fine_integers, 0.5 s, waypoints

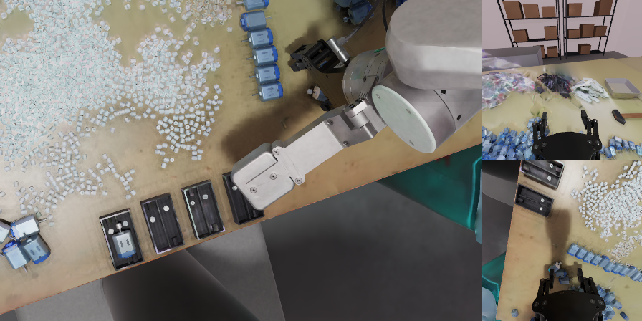R 288 -189 56, 1 -8 -100, 92 38 -2, 47. L 570 232 254, 96 -13 -26, -14 -99 -1, 70. Camera 346 94 694, -16 -26 -95, -27 -91 30
28768,-18870,5562,17152,25701,-914,4652,56953,23162,25357,24284,-1794,18640,7000

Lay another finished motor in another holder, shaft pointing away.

30951,-23950,4702,16556,25915,-983,4766,56953,23162,25357,24284,-1794,18640,7000
